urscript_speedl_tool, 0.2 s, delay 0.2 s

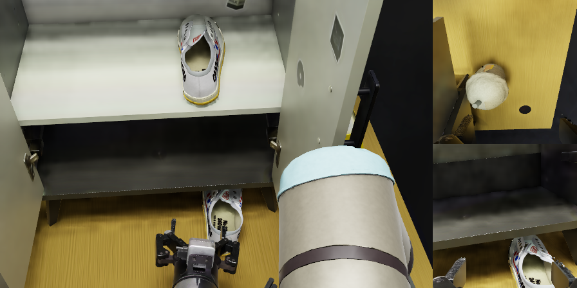R -35 863 568, 0 31 95, 99 12 -4, 88. L -512 593 448, -4 89 46, -100 -1 -7, 88. Camera 1001, 0 74 67, 100 0 0

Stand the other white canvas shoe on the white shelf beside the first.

speedl(in_tool([-0.084, 0.093, -0.022, 0.01, 0.02, 0.12]), a=5) # right
rq_move(0) # right
speedl(in_tool([0.000, 0.000, 0.000, 0.00, 0.00, 0.00]), a=5) # left
rq_move(0) # left
